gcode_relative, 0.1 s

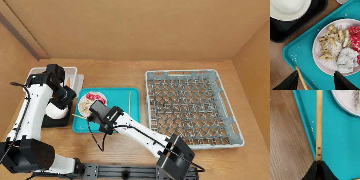R 217 114 134, 8 32 -95, 97 -26 0, 6. L 314 312 192, 7 8 -99, 84 -54 1, 44. Camera 52 -38 842, 47 1 -88, 3 -100 0

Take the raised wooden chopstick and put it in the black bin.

T1 G91 G1 X0.0 Y0.0 Z0.0 A0.0 B0.0 C0.0 S0.0
T2 G91 G1 X-9.2 Y-10.7 Z-5.0 A-1.2 B0.6 C2.5 S44.8
